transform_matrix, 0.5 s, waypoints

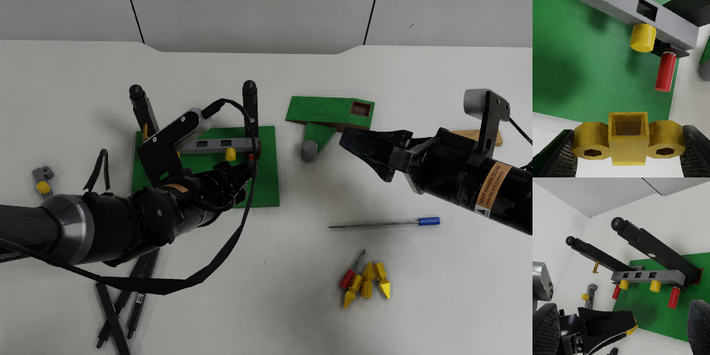R 316 -128 212, 56 78 -29, 37 -55 -75, 69. L 314 50 85, 55 -29 -78, 28 -81 51, 54. Camera 11 -14 700, 47 0 -89, 1 -100 0
right matrix: 0.741 0.371 0.560 0.316 -0.313 -0.546 0.777 -0.128 0.594 -0.751 -0.288 0.212; gripper: 0.069
left matrix: 0.784 0.281 0.554 0.314 0.500 -0.814 -0.295 0.050 0.368 0.508 -0.778 0.085; gripper: 0.054

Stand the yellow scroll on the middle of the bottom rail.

right matrix: 0.741 0.371 0.560 0.316 -0.314 -0.546 0.777 -0.128 0.594 -0.751 -0.288 0.212; gripper: 0.070
left matrix: 0.559 0.060 0.827 0.377 0.142 -0.990 -0.024 0.079 0.817 0.131 -0.561 0.104; gripper: 0.043
